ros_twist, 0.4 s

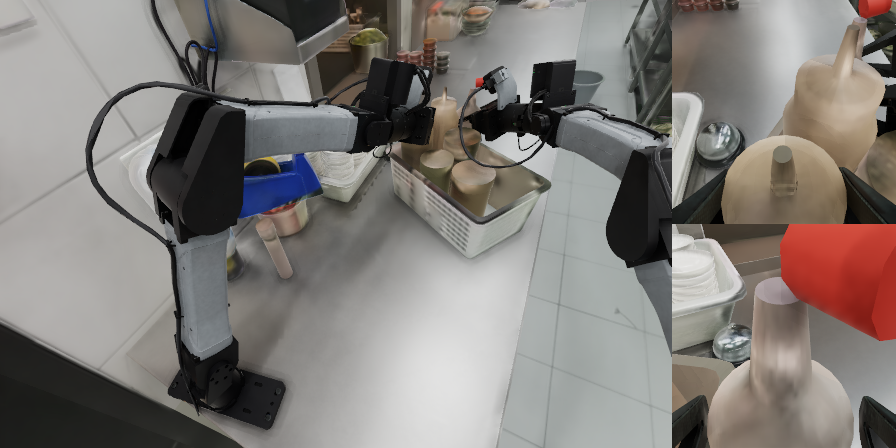R 659 -42 146, 59 74 -32, 78 -62 0, 82. L 539 69 203, 88 -23 -42, -26 -97 0, 54. Camera -80 4 549, 63 31 -71, 29 -95 -15

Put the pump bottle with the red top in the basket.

right_twist: {linear: {x: 0.000, y: 0.002, z: 0.003}, angular: {x: 0.00, y: 0.00, z: 0.00}}
right_gripper: {position: 0.024}
left_twist: {linear: {x: -0.001, y: 0.003, z: -0.011}, angular: {x: 0.01, y: 0.02, z: 0.00}}
left_gripper: {position: 0.072}
